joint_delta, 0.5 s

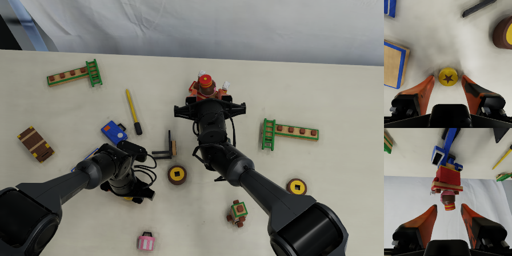R joints 30 114 -77 -83 27 -79, 483 -59 194, 87 6 -49, -8 100 -1, 56. L joints -32 111 -59 -3 43 -8, 285 142 16, 0 1 -100, -33 -95 -1, 63. Camera -17 -42 989, 46 2 -89, 4 -100 0

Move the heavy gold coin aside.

R504502497508504497501 L500500501500500500437
